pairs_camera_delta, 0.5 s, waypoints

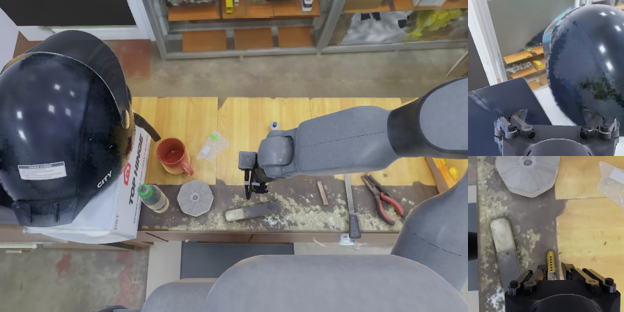R 57 90 917, -13 32 94, 3 -94 33, 25. L -555 18 584, 39 -49 78, 88 45 -16, 89. Camera 926, 0 -34 -94

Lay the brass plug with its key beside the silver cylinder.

R: position x=-1 y=+13 z=+21 rotation rx=-0.2 ry=+0.0 rz=-0.1 grip=-1
